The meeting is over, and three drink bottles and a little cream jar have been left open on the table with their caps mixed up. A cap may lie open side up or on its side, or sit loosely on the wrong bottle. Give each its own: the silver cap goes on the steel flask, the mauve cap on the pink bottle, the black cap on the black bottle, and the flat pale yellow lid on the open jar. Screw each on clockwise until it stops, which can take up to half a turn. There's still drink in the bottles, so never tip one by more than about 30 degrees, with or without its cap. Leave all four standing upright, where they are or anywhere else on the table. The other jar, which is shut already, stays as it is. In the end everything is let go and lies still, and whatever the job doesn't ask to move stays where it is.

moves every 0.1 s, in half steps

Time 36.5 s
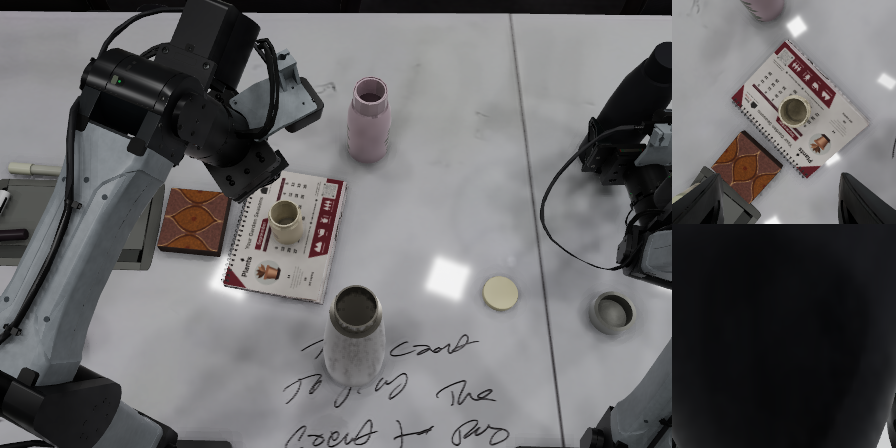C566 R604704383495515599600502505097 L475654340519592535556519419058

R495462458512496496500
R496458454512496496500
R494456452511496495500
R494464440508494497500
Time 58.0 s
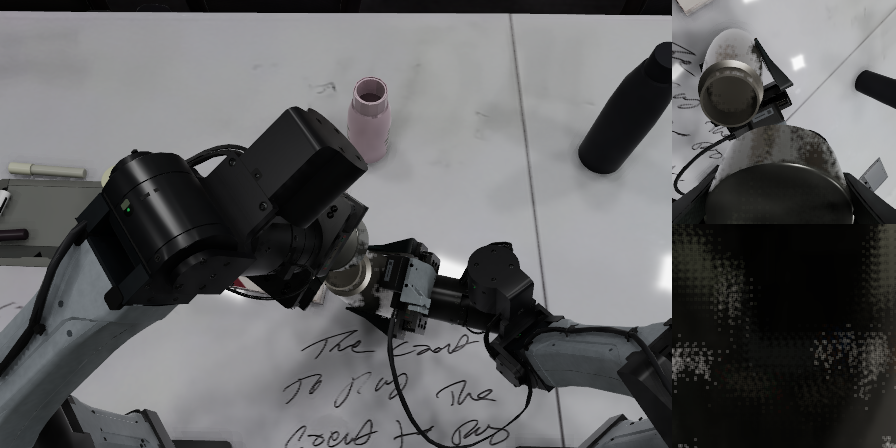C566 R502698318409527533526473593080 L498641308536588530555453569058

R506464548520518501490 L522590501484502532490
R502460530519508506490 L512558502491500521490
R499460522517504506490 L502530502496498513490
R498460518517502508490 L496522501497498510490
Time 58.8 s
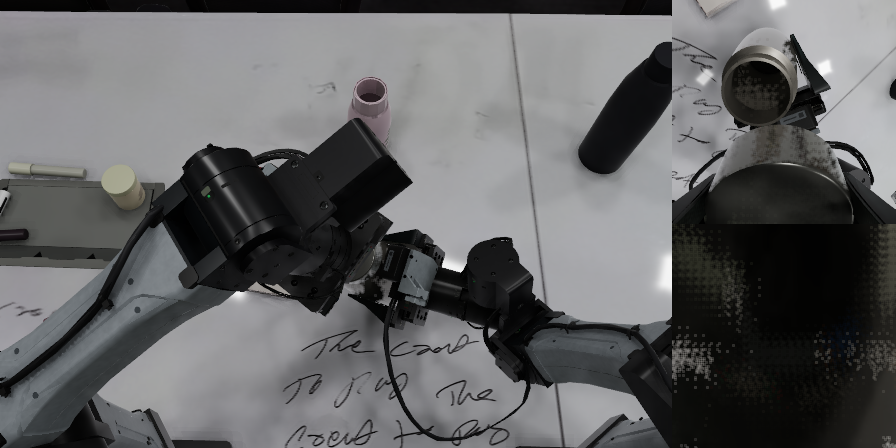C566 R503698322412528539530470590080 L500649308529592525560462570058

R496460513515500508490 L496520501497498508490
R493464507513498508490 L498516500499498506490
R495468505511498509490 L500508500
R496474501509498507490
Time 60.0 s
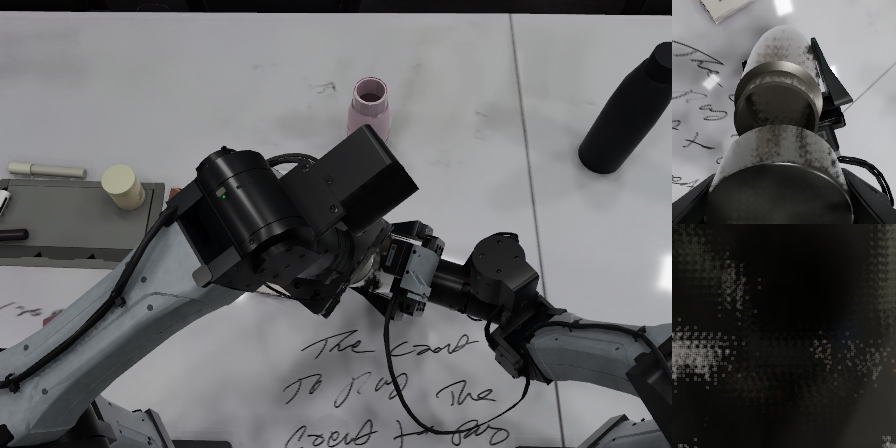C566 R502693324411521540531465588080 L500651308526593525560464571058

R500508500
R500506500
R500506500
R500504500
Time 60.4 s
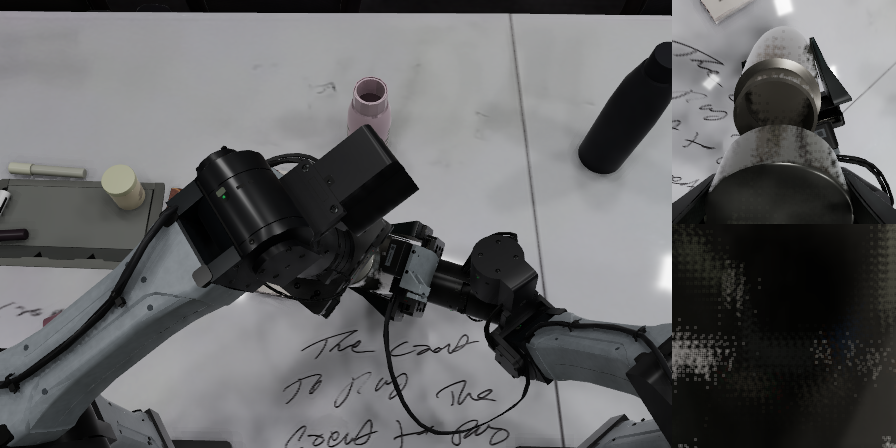C566 R502693324411522540531466589080 L500651308526593525560464571058

hold
hold
L496498513502502498506
L493496527505504493500
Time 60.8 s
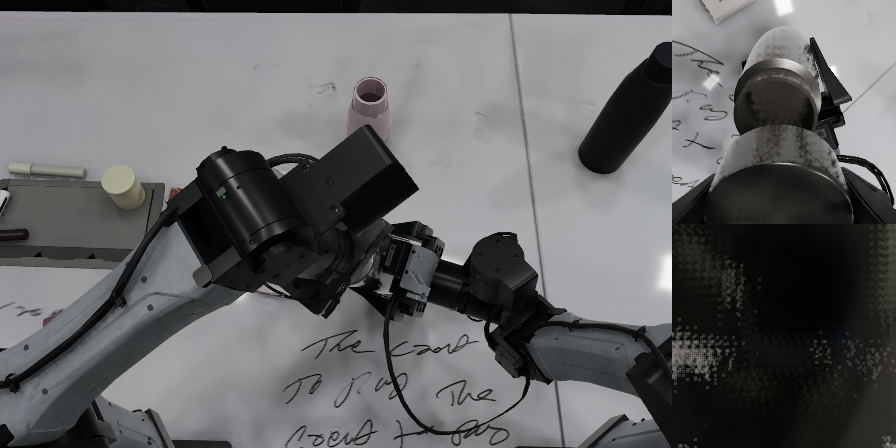C566 R502693324411523540531466589080 L500651308525593525561464571058

L488504530505502493500
L485506528505500493500
L490500515505502491500
L497492510505504489500
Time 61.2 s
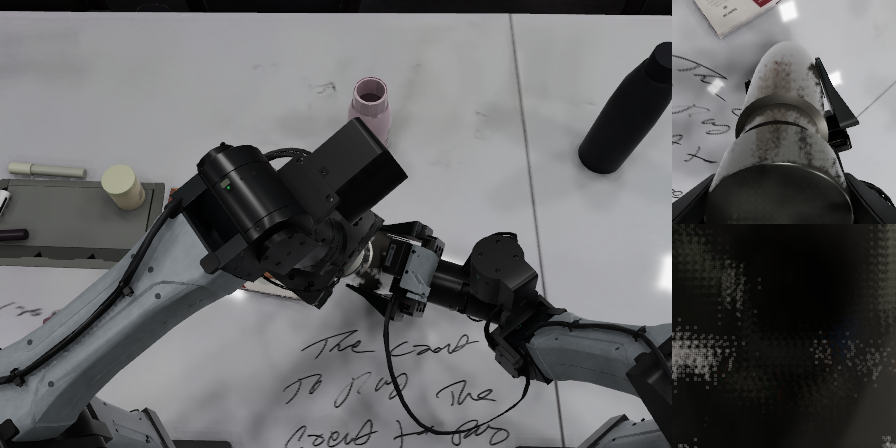C566 R502693324411523540531466589080 L497656311523594525561466572059

L503490508505504489500
L505492507505502491500
L505494507505502491500
L507496507505502489500
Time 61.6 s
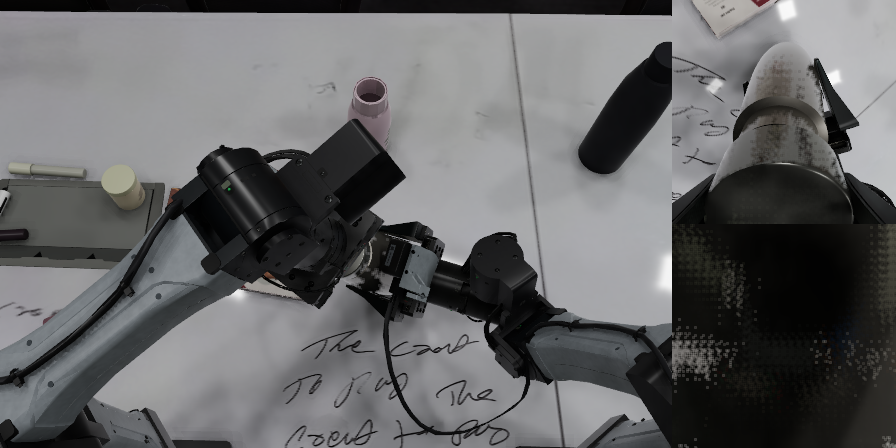C566 R502694323411524540531466589080 L498657312524594525561465572059

L511496511504504487500
R498496500 L518498514504504487500
R498494502 L520504516502506488500
R498492502 L522512515502506488500
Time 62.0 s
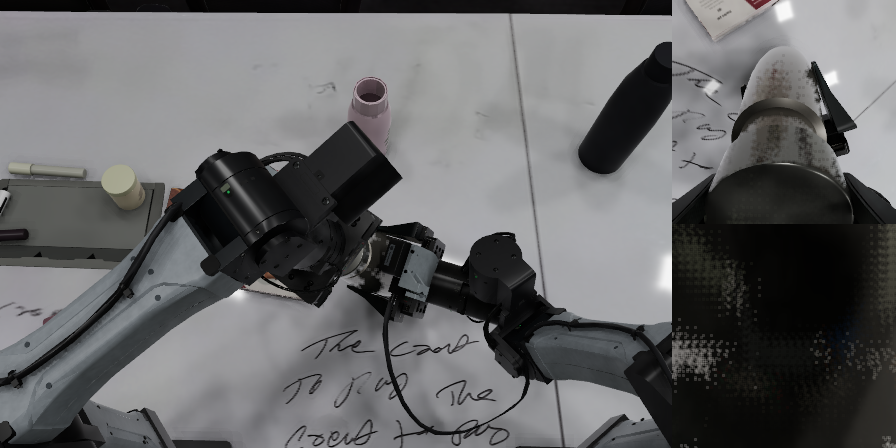C566 R503695324412525540531467589080 L497658313524593526560464571059

R500490500 L522518515500506488500
R498484498505498505490 L526522515498506486500
R496484499505498505490 L519522508495506491500
R500494498 L506518501494504497500
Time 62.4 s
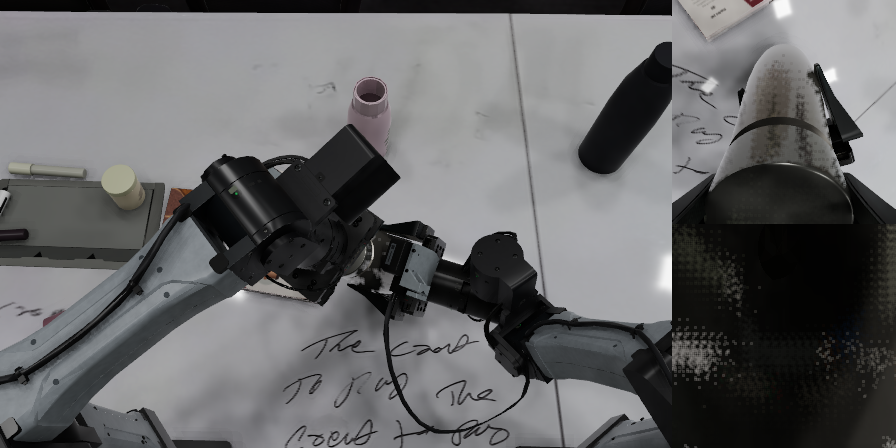C566 R503695324412524540531466589080 L498662314526593526560464571059

R498492498 L502514500494502499500
R498492498 L502512500
R498490498 L504512498
R498490498 L504512498
R498490498 L502512498
R498490498 L504512498
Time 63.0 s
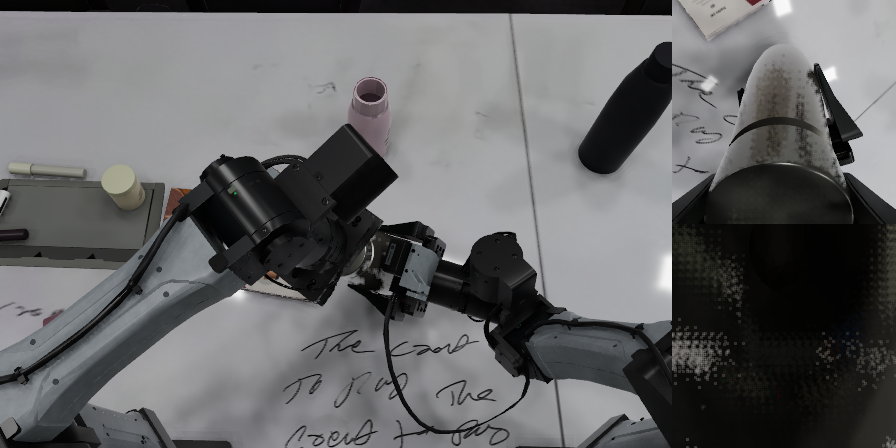C566 R503695324412525540531467589080 L498662314527593525560464571059

R498490498 L502510498
R498488498 L502510498
R498488498 L502508500
R498488500 L502508498
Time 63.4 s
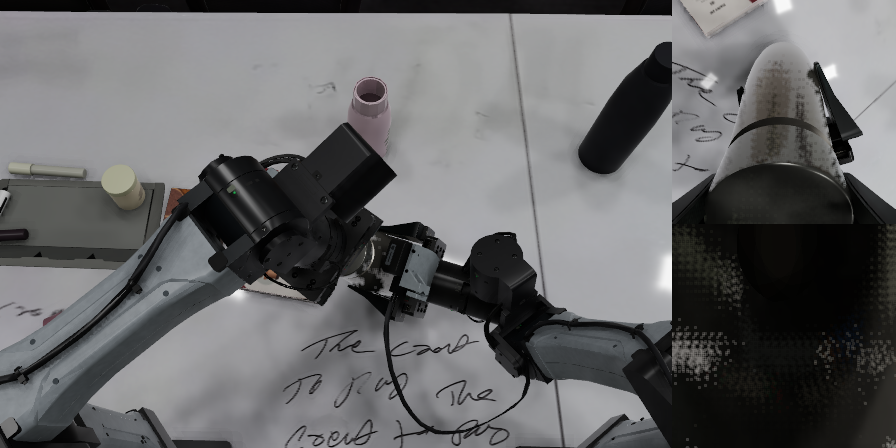C566 R503695324412525540531467589080 L499663314527593524560464571059

R498488498 L502508498
R498488498 L502508498
R498488500 L502508498
R498488500 L502508498
R498488500 L500508500
R498488500 L500508498
R498488500 L502508498
R498488500 L504510501507530509500
R498488500 L506512503516558518500
R498488500 L506512503526588527500
R496486501504500503490 L506510501530606532500
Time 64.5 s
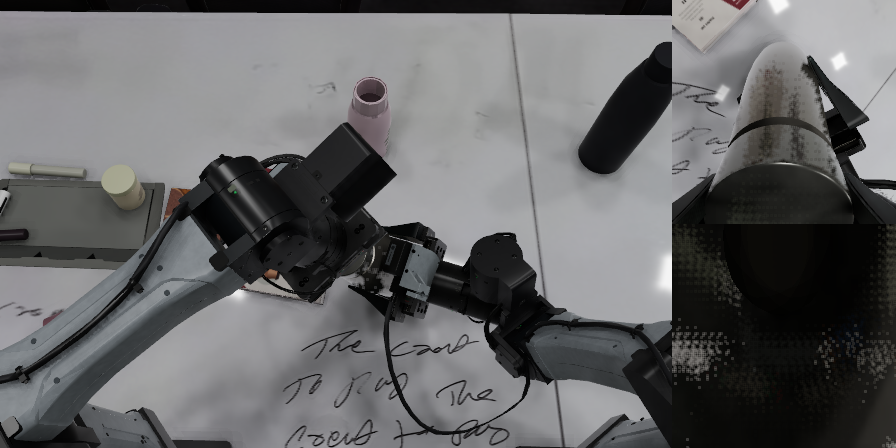C566 R503696324412525540532468589080 L499663314527593524578464552059

R496486501506500503490 L506510501530606532500
R496486501506500503490 L506510499528600531500
R496486501506498503490 L506510499521572524500
R498486502506500503490 L504508501512544515500
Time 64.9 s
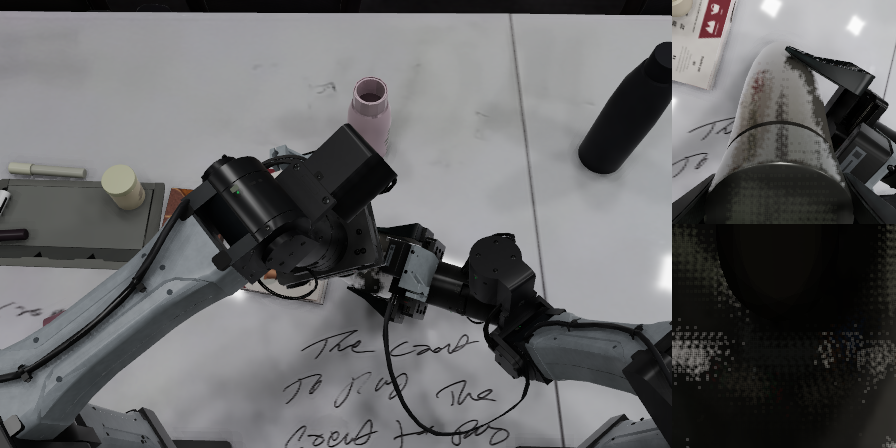C566 R503696323412525540531468589080 L499664314525594524595471512059

R501486504506500503490 L504506501507522507500
R501488504506500503490 L502504502502510504500
R501488504506500503490 L504504501502506502500
R501488504506500503490 L502502502
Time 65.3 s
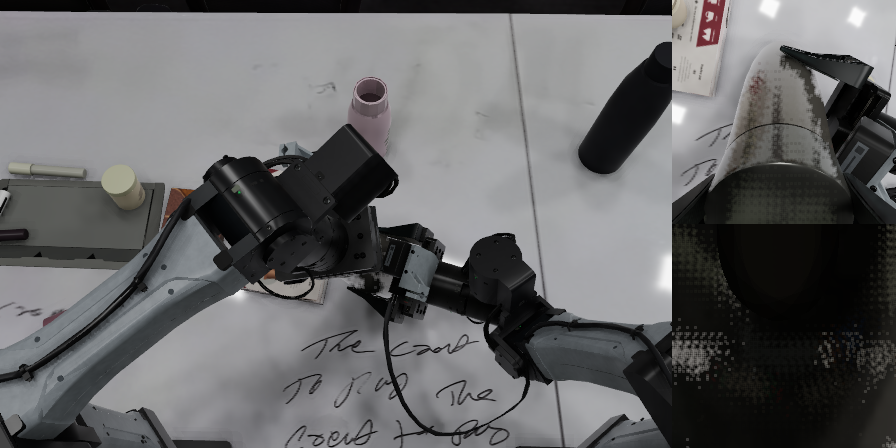C566 R503696323412525540531468590080 L499664314525594524596473503059

R501488504506500503490
R501488504506500503490
R501488504506500503490
R501488504506500503490
R499488504506500503490
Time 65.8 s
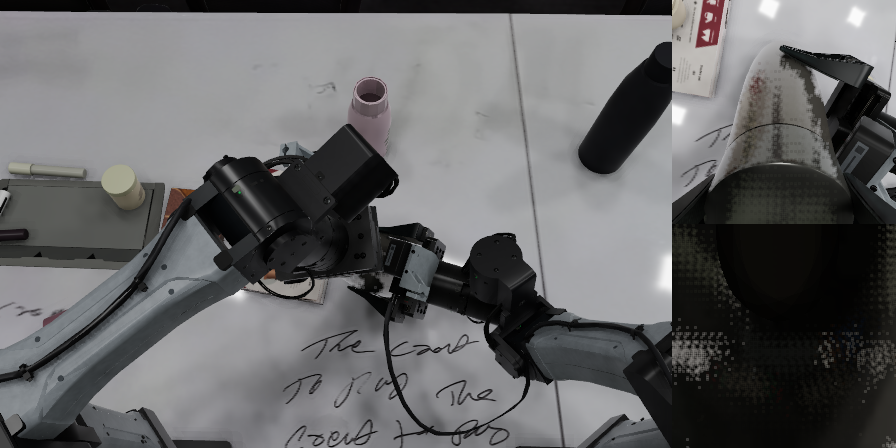C566 R503696324412525540531468589080 L500664314525594524596473502059

R498488502504500503490
R498488502504500503490
R498488502504500503490
R498488502504500503490
R498488502 L500496500509524511507
R498488502 L498490498520548518500
R498488502 L498490498530584528500
R496488501504500503490 L499490496537612538500
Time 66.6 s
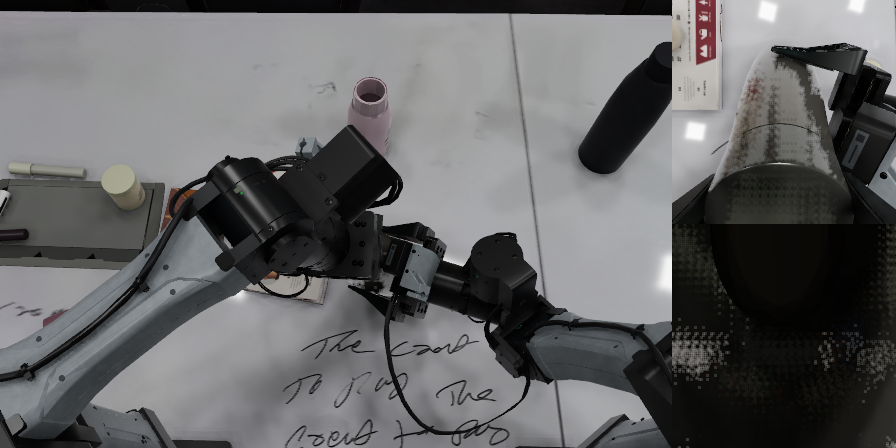C566 R503695324412525540531467589080 L500664314524594525596481478059

R496490501 L498492496542632543500
R496490501 L497492494544644545500
R498490500 L497492494544650547500
R496490501 L497494494544652547500
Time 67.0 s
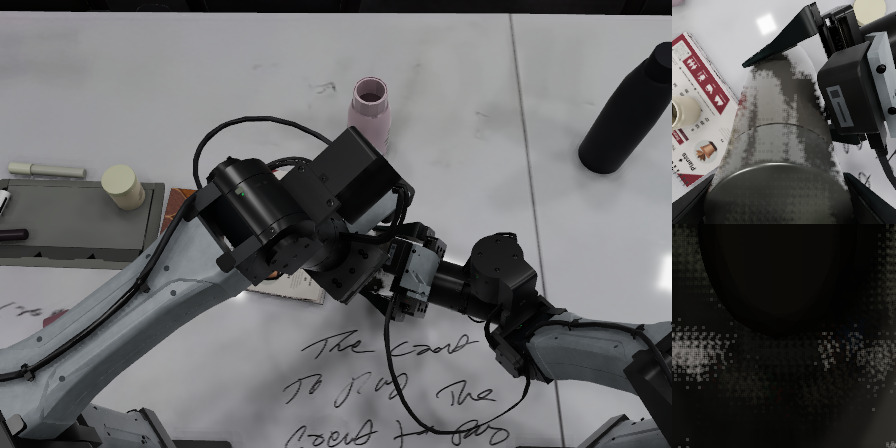C566 R503695324412525540532467589080 L500664314523593527569504428059

R496490501 L495494495544648547500
R496490501 L495494495544646545500
R498490500 L493494495535614536500
R498490500 L493494495526584527500
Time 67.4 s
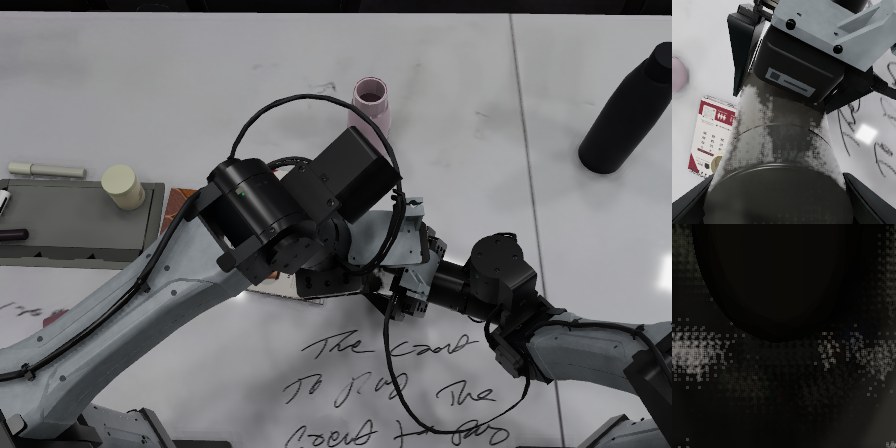C566 R503695324412525541532467589080 L500664314523593529509528404059

R496492499 L493494495516554518500
R496492497 L493494493510536513500
R495494491500494502490 L491496491508530513500
R493494491500492502490 L491496489506528513500
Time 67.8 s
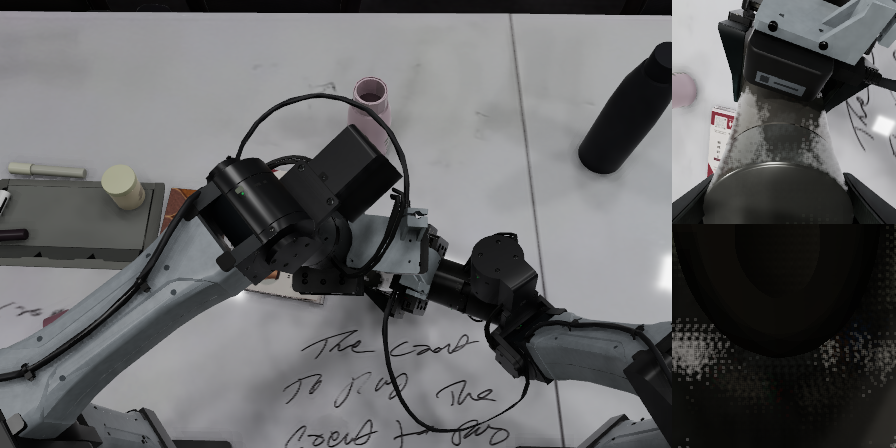C566 R504695325413524544534466587080 L500664314524592531496532406059

R495496491500492502490 L491496489505526511514
R495496491500492502490 L491496489505524511508
R499502496 L493492491505516507500
R516542514489512489490 L495478495506508497500
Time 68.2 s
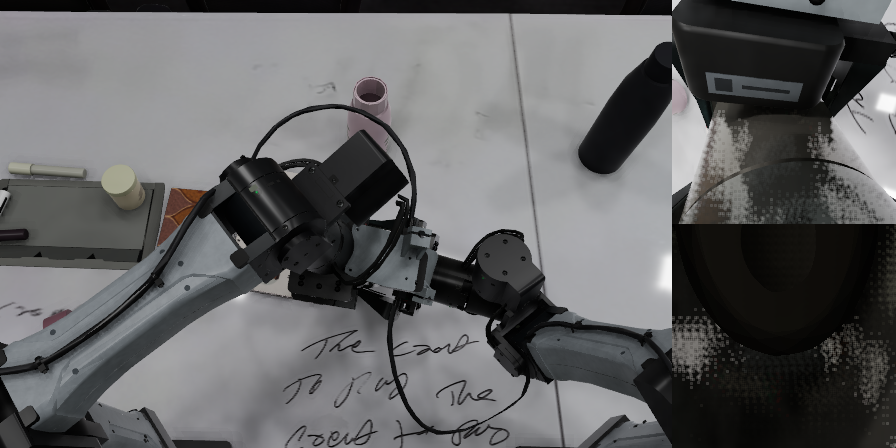C566 R499685322407513535528461588080 L499667313520594527482531407067

R521566522482518482490 L498474498505500493500
R521566522482518482490 L498474500505496491500
R518566518482516484490 L500474500505496491500
R518560516484516484490 L482468484500496498500
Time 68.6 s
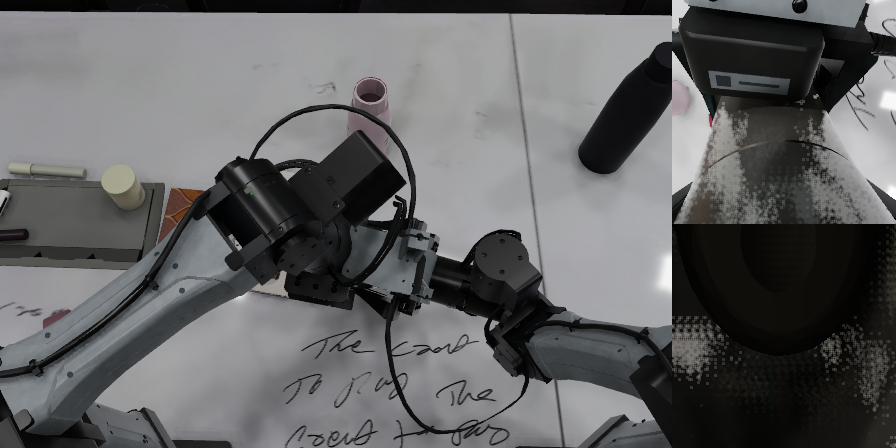C566 R500689323409516537529463588080 L498665313520594528480532407067

R515548510486512488490 L466466472493496505500
R511528505493506493490 L479456480496496501504
R504508501 L499450492501496494500
L508468499503496494500
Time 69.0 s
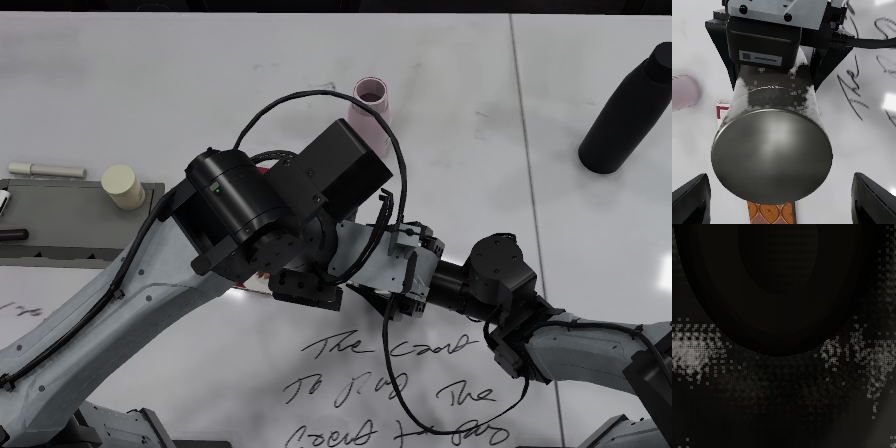C566 R502694324412523541532466589080 L496658311521593529481533408070

R500496498 L508488501
R498494496 L504508501
R498494496 L502510502
R498494496 L504508503
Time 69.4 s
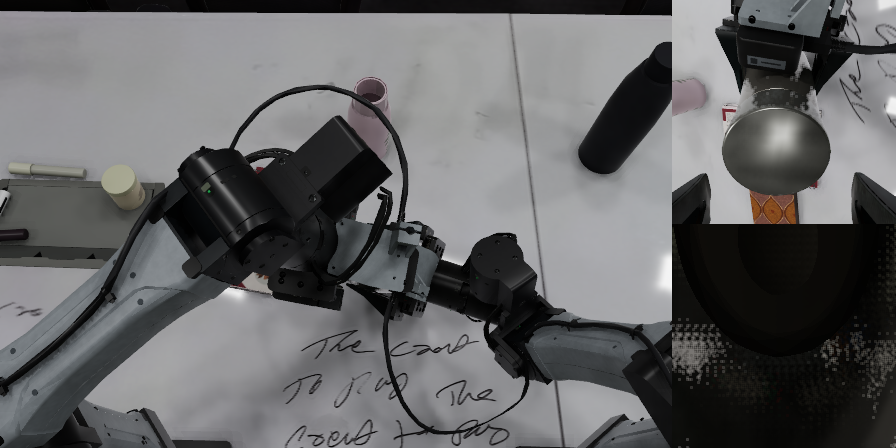C566 R502694324412523541532466588080 L496655310523592530481535408070

R498494496 L504508503
R498496496 L504508503
R498496496 L504508503
R498494498 L504508503
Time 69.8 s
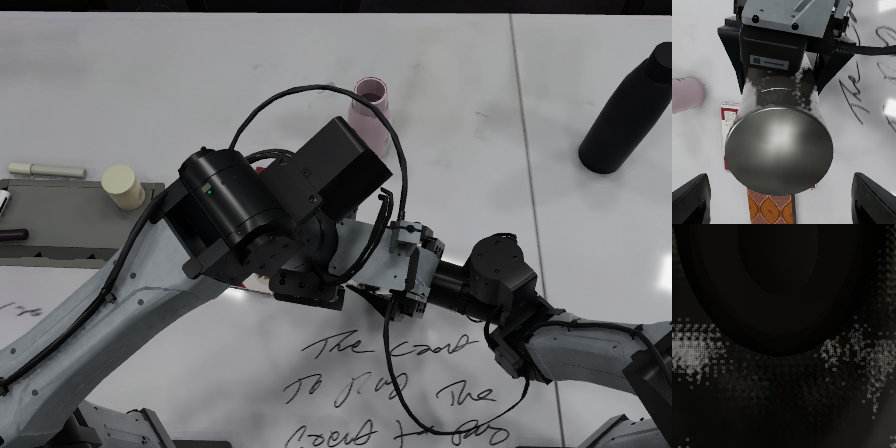C566 R502694324411523540531466589080 L496655310523592530483535408070

R498494500 L504508503
R498496500 L504508503
R498496500 L502506504
L502504502
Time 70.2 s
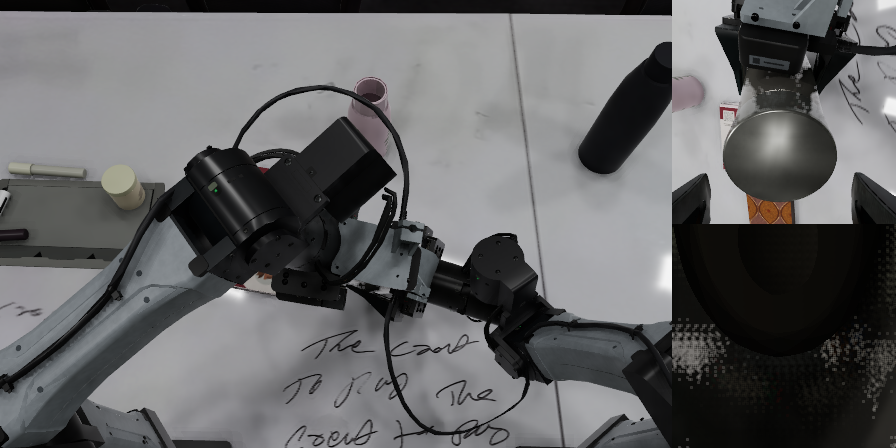C566 R502694324411522540531466589080 L497656310522593530483534407070

hold
hold
hold
hold
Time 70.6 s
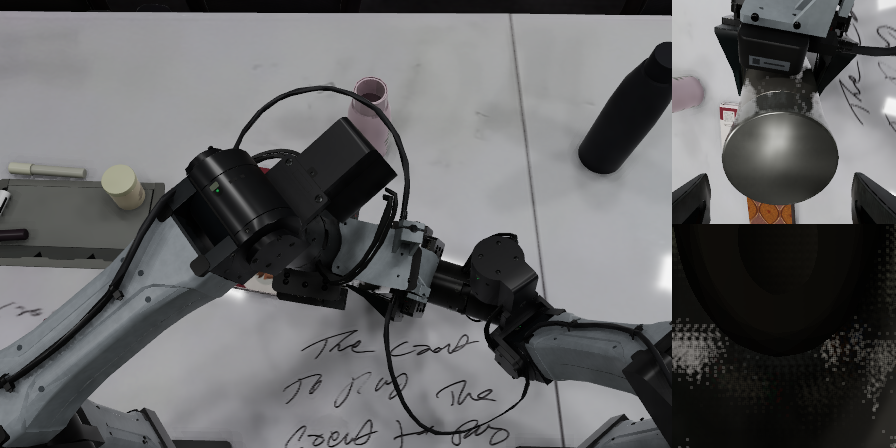C566 R502693324411522540531466589080 L497656311522593530483534408070

R520502518498516498490 L491496495496500502500
R541504537496530499490 L484494488495498505500
R554502546496538499490 L482488488494498503500
R563494550498542500490 L485480490496496501500
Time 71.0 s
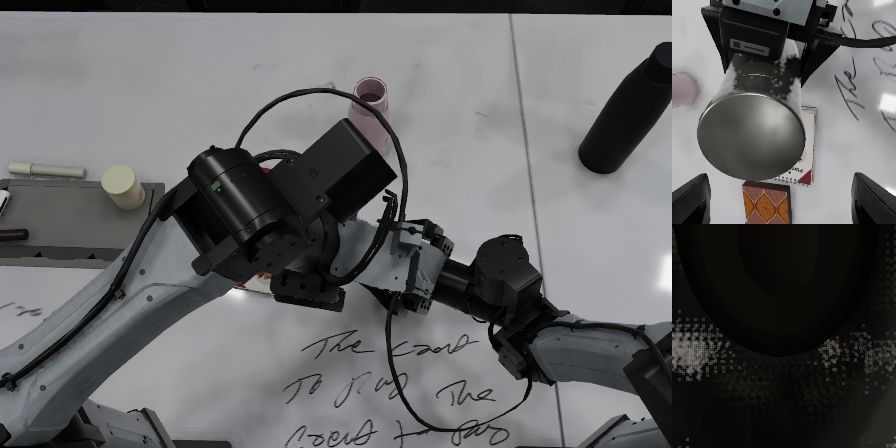C566 R505695326415524546537466586080 L496657310521593529483533407070

R561484549500542502490 L489474495498494496500
R558482545500540502490 L490474497498494496500
R560482545500540502490 L490480499498492496500
R562484545501540504490 L492482499497492494500
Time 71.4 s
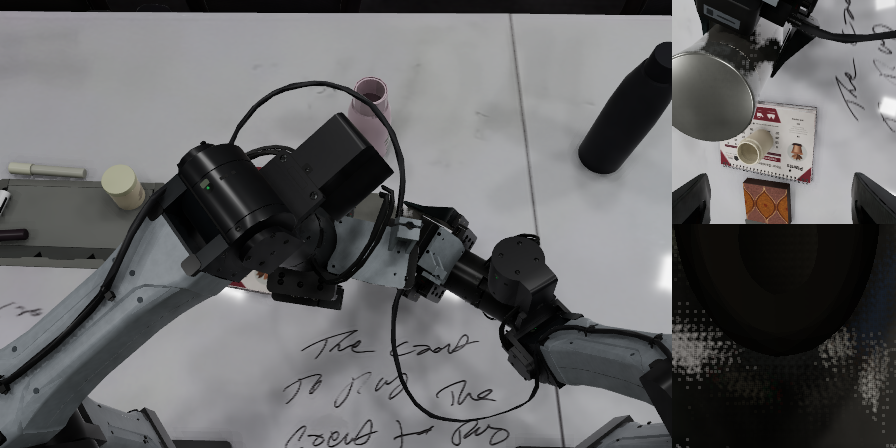C566 R514693334425523563553464576080 L495654310522593530485533407070

R562484543499540504490 L490484501497490494500
R562484543501540504490 L488482504497488494500
R562478541502542504490 L487482506497488492500
R564476540503542506490 L487482506497488492500
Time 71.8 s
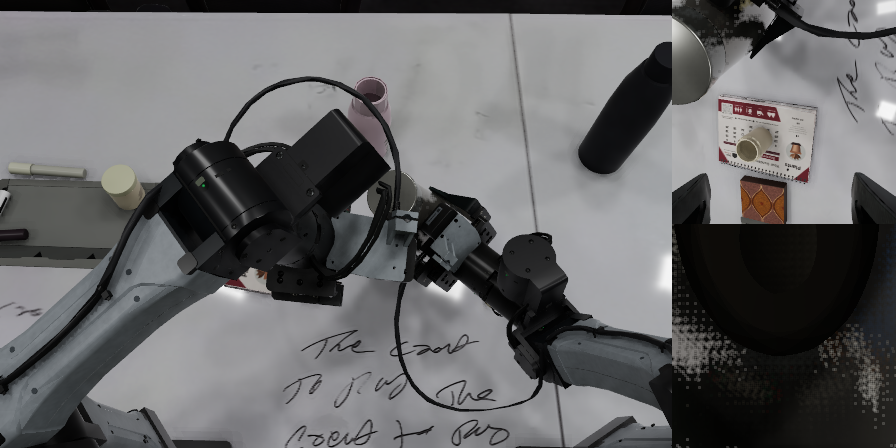C566 R520692338435522573564464568080 L495653310522593530489533406070

R568476540503542506490 L486484504497488492500
R570478540503542506490 L486484504497488492500
R571480537503544506490 L486482504497486492500
R571480535503542506490 L484482504497486492500
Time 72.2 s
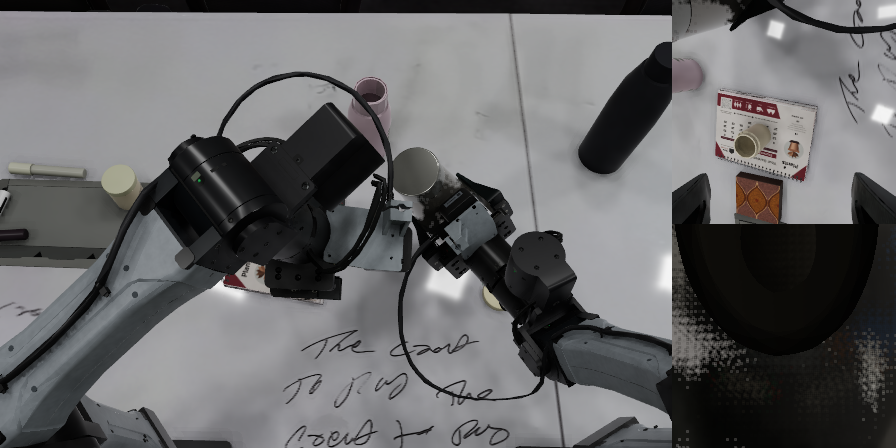C566 R529691344451520584576463553080 L494653312521593530494532405070

R573480531503542506490 L484482504497486492500
R574478531505544505490 L484482504497486492500
R576478529505544505490 L484482502497486490500
R576480527505544505490 L484482502497486490500
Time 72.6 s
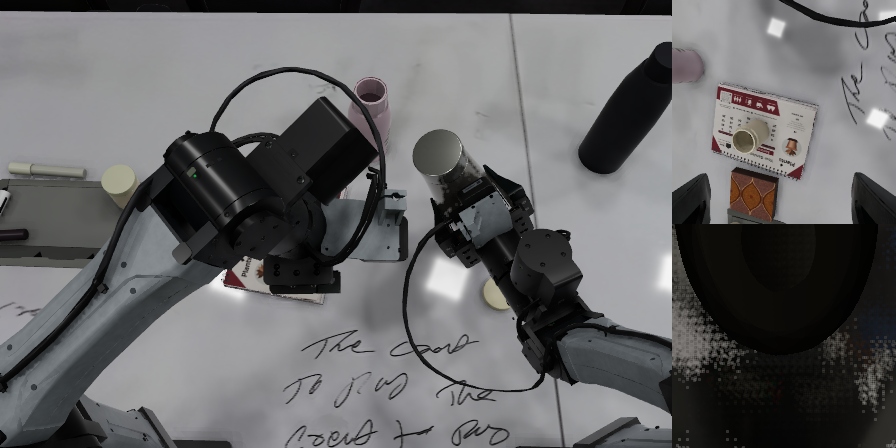C566 R538690349466520592584462539080 L493653313521593530500531405070

R580480524505544505490 L484482502497486490500
R579480522507544505490 L484482502497486490500
R579480518507544505490 L484482502497486490500
R581478516507544505490 L482482502497486490500
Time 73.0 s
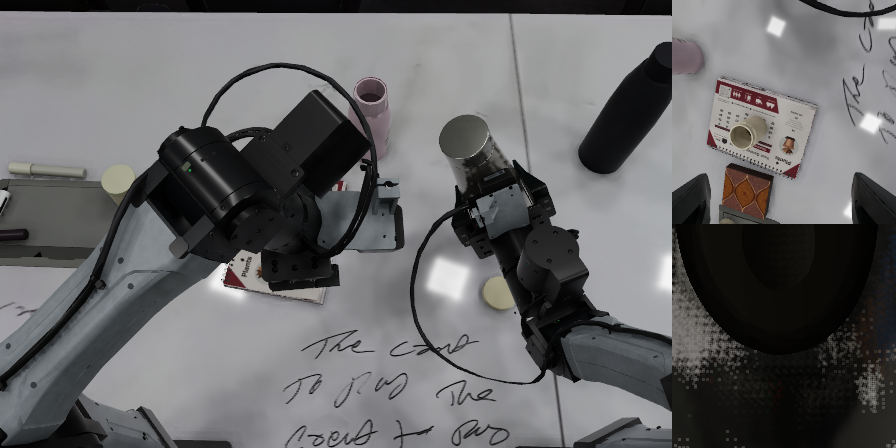C566 R547690351483519597589461524080 L492653314520593530507529405070

R580478514507544505490 L482482502499486490500
R582480512509544507490 L482484502499486490500
R582480508509544507490 L484484502499488490500
R581480506509542507490 L484484502499486490500
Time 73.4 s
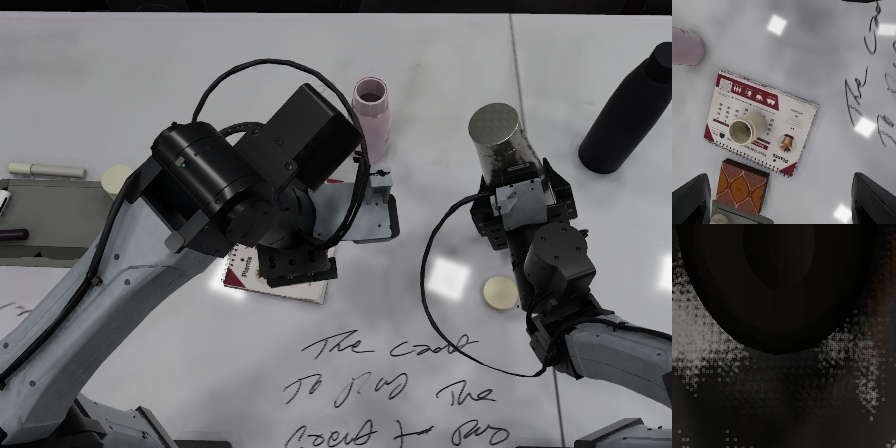C566 R557689353500518598592461507080 L491653315520593530513528405070

R581486502509542507490 L484486502499486490500
R583490500507542507490 L484486502499486490500
R574496497505538505490 L482488500499488490500
R566502496500534502490 L482488500499490492500
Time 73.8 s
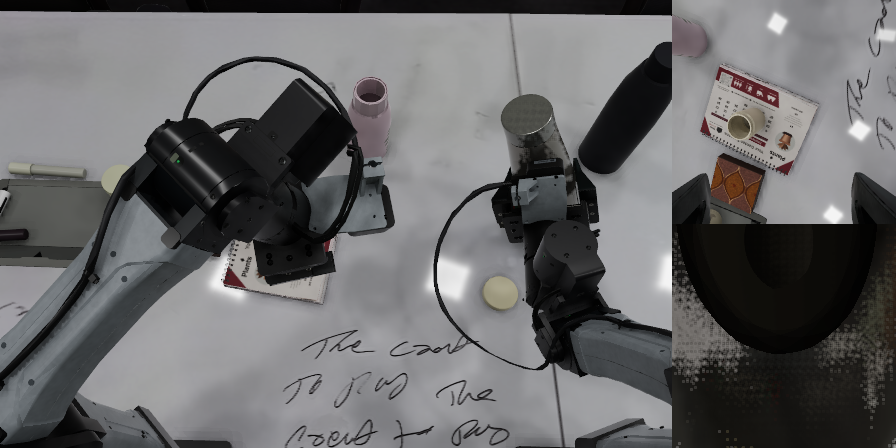C566 R566688354515516598592462492080 L489654316520593530518527405070

R548504496500526502490 L484486498499492492500
R534504496500518502490 L488484498501496494500
R522504497500514502490 L489486495501496494500
R518500498502512504490 L491486495501498494500
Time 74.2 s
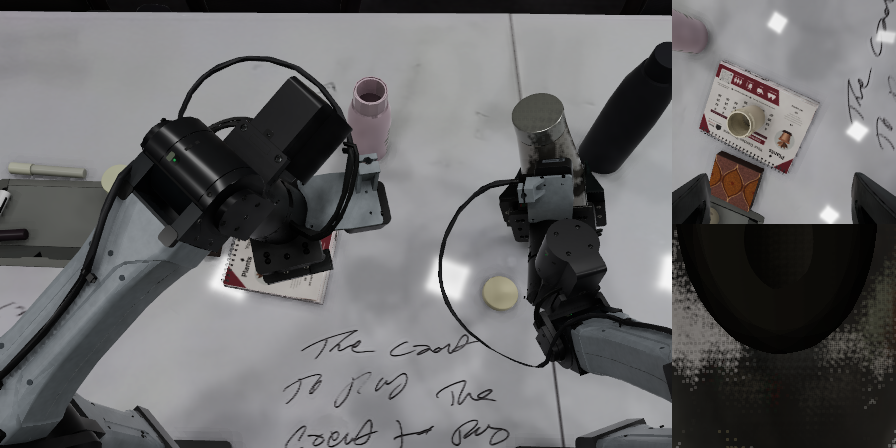C566 R569689354520516597591461487080 L489654317519593530520526406070

R518498496502510504490 L491486495501498494500
R516496496502510504490 L491484495501498494500
R514496496502508504490 L491486495
R510496497502506502490 L496490497
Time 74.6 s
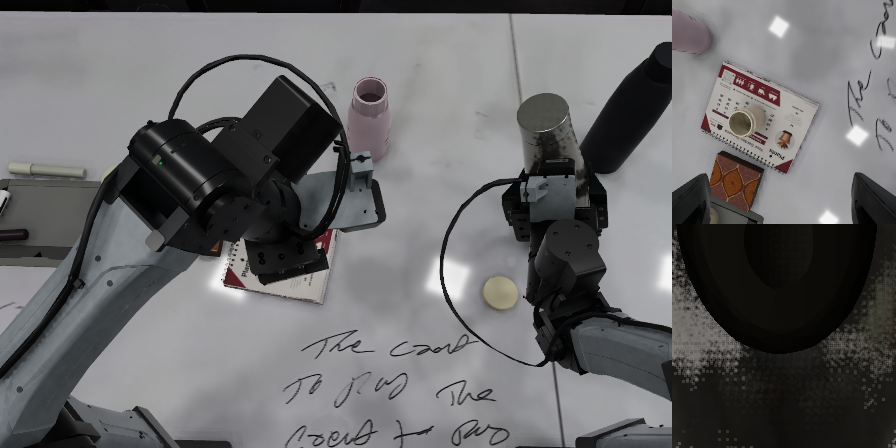C566 R571689353523516596591462484080 L488652316521593531521527406070

R506496499 L498496498
R504496499
hold
hold
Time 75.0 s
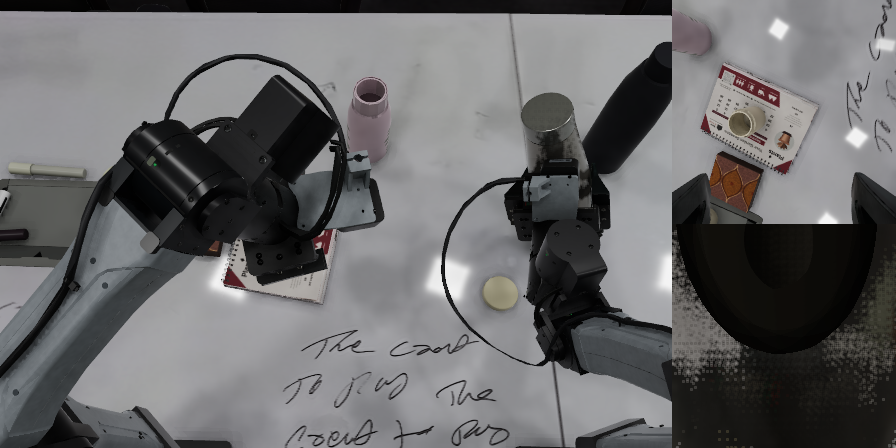C566 R572689353525516596591462483080 L488652316522592531521526406070

hold
R524494497504512501490 L498500502498494498500
R551490491506526503490 L497500506498490496500
R567490489507534505490 L495500509497488494500
R571494487507538505490 L495502511498488496500
